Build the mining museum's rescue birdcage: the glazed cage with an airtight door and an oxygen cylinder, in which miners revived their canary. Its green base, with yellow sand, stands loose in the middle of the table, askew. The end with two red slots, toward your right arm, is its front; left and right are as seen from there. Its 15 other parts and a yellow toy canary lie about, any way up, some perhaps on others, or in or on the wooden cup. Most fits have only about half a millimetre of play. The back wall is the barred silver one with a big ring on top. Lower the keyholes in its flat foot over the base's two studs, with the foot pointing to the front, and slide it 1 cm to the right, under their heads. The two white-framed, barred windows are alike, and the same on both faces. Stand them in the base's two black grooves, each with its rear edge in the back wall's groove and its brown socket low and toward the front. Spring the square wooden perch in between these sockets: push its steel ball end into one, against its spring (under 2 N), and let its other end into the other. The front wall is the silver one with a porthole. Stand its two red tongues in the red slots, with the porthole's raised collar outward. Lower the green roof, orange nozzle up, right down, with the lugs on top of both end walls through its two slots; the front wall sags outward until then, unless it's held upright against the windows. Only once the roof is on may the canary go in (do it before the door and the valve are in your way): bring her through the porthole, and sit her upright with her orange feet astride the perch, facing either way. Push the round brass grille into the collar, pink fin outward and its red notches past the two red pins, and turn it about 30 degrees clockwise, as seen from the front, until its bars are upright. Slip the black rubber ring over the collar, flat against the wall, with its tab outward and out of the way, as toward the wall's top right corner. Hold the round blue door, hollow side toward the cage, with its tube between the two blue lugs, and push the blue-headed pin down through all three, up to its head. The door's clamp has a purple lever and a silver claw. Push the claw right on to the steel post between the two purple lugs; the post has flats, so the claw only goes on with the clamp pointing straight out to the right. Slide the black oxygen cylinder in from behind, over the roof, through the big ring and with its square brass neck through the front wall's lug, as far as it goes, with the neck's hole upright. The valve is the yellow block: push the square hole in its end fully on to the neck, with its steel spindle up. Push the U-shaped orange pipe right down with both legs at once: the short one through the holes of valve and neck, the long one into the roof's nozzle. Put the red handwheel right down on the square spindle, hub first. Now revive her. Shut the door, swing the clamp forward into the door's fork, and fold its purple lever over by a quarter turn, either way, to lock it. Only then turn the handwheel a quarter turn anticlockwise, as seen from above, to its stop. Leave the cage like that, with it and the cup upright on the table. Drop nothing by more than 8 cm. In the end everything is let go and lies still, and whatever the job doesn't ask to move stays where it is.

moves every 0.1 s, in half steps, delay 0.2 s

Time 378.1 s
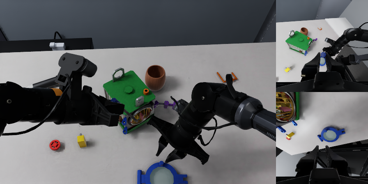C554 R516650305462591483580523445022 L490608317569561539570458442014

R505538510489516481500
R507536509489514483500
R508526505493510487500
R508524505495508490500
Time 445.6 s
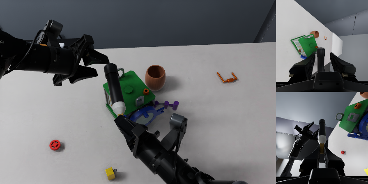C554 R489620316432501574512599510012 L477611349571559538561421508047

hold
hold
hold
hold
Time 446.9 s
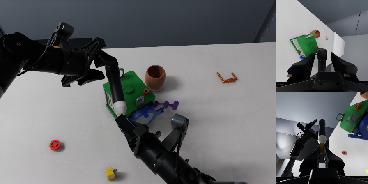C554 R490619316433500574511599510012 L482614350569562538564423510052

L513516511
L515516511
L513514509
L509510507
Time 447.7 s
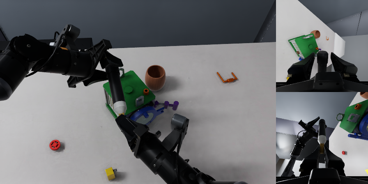C554 R490619316433500574511599510012 L485617351568562538564424510052

L502504502
hold
hold
L500500500500500500460
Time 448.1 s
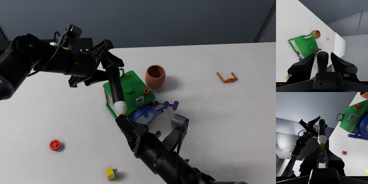C554 R490619316433500574511599510012 L485618352568563538564424510052

L500500500500500500460
L500500500500500500463
L500500500500500500466
L500498500500500500466
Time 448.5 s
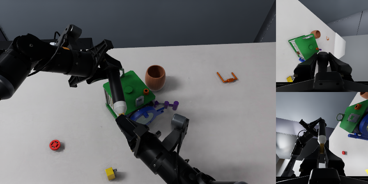C554 R490619316433500574511599510012 L485618352568563538564424510035

L500500500500500500466
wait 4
R498500500500500500518
R498500500500500500518
R500500500500500500513
R498506500 L500496500
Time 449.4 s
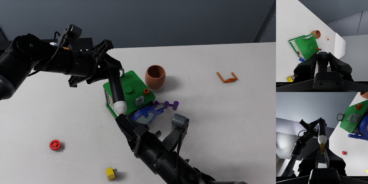C554 R490619316433499574510599511022 L485618352568563538565424510035

R498508500 L500494498
R498508500 L500494498
R498508500 L500494500
R507508489 L500496500
R518508477 L500496498
R539510459 L500496498
R554510446498500496500 L500496500
R550508456 L500496500
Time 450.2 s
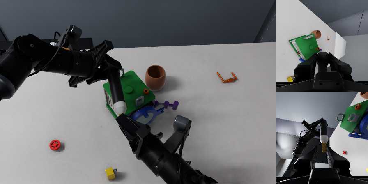C554 R491618313433499574510599510029 L485618352568563538565425510035

R546524474489502493500
R543542487479504488500
R538564497467504483500
R530580500459502481500
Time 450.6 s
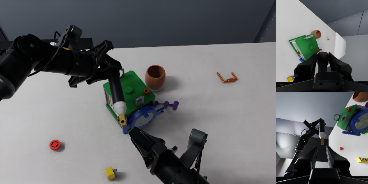C554 R499620306432502574511599507029 L485618352568563538565425510035

R524584502455502480500
R522582500453502482500
R518578495451502484500
R513570493451502488500
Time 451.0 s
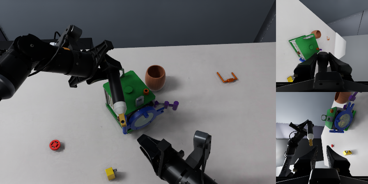C554 R503630306435524572520597486029 L485618352568563538565425510035

R503560490450502492500
R499556488450500492500
R493552485450500492500
R489554481448500492500
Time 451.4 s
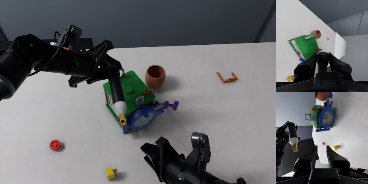C554 R505641305438546563527588461029 L485618352568563538565425510035

R483552481448500492500
R479550480448498492500
R475546482450496492500
R471542482450496494500
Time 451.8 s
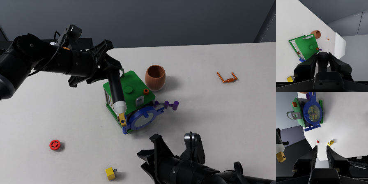C554 R502647302439563548528574439029 L485618352568563538565424510035

R469540486448496494500
R467536487446496494500
R465536489448494494500
R465536491448494496500
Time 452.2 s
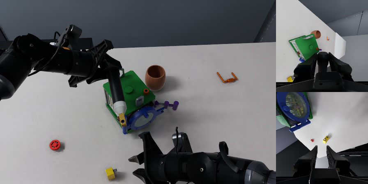C554 R497652300439574528531555422029 L485618352568563538565424510035

R464538495448494496500
R464538499448496498500
R476530498462498497500
R480528498466498497500
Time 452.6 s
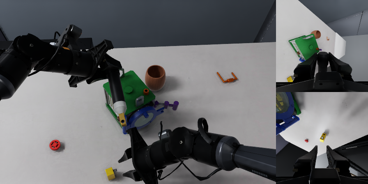C554 R490656300440580506535533412029 L485618352568563538565424510035

R484526501468498499500
R484526503468498499500
R488524501472500500500
R492518499480500498500
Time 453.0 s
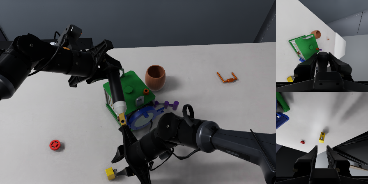C554 R486660301440580492537518409029 L485618352568563538565424510035

R494516500482500499500
R494516500482500499500
R494520502480500498500
R494520502478502498500
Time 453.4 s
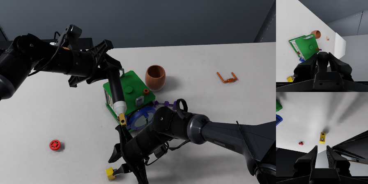C554 R483662302440579484538511408029 L485618352568563538565424510035

R496518500480502498500
R500512498484502499500
R502508496488502499500
R504506496492502497500
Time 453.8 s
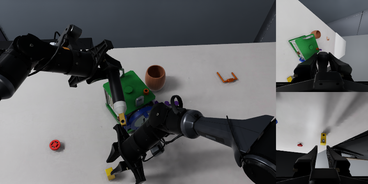C554 R482664303440578479539505408029 L485618352568563538565424510035

R504508496492502497500
R504508494492502497500
R504506496494502498500
R504504498
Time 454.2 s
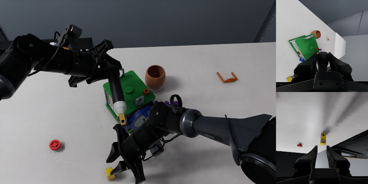C554 R482664303441577477539503408029 L485618352568563538565424510035

hold
hold
hold
hold
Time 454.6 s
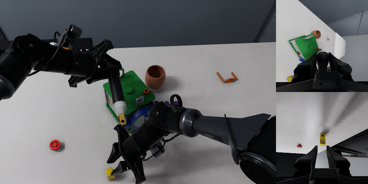C554 R482664303441577477538501407029 L485618352568563538565424510035

R496512496498500500509
R491522493498498500509
R487532491500498500505
R485532491
R485528493
R486522495
